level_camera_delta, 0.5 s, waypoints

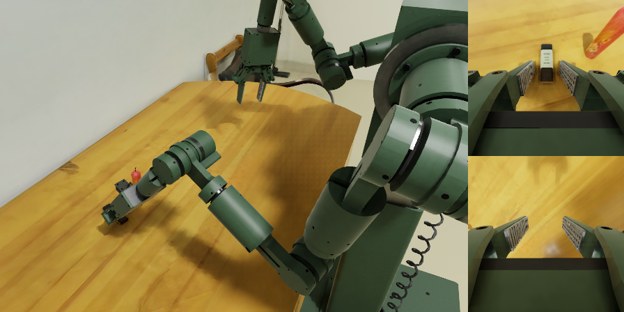R 50 472 983, -14 99 8, 91 9 41, 61. L -294 632 641, -51 75 43, 65 0 76, 45. Camera 656, 0 58 82, 100 0 0

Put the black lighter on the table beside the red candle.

R500500500500500500502 L520446477500500500511
